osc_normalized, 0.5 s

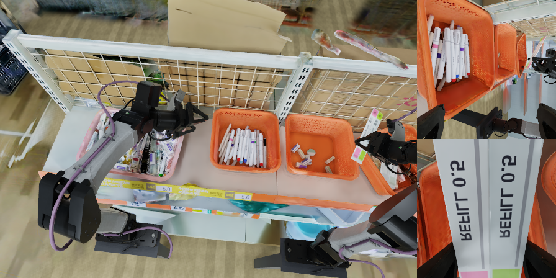R 325 -437 190, 51 36 -78, -14 -86 -49, 51. L 320 109 241, 29 -84 -47, -1 -49 87, 78. Camera -85 47 909, 47 3 -88, 10 -99 2

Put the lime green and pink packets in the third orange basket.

[0.022, -0.448, -0.076, -0.372, 0.365, -0.044, -0.02, -0.041, 0.198, 0.037, 0.180, -0.036, 0.112, -1.00]
